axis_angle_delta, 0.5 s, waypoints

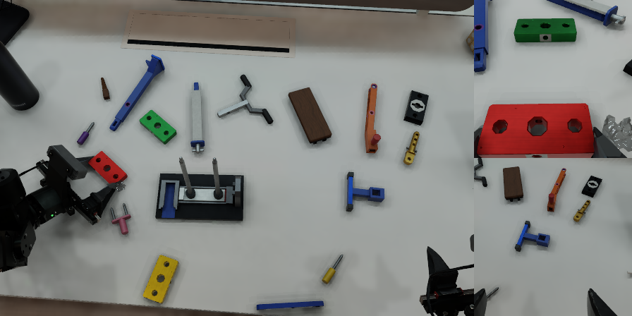R 286 -290 209, 81 13 -58, 17 -99 0, 70. L 455 277 12, 70 -59 -39, -64 -77 1, 76. Camera 149 0 765, 42 2 -91, 5 -100 0

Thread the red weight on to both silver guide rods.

right position: 0.0 0.0 0.0; gripper: 7.0
left position: -4.4 -5.7 7.6; rotation: 0.24 0.63 0.74 11.3; gripper: 3.6
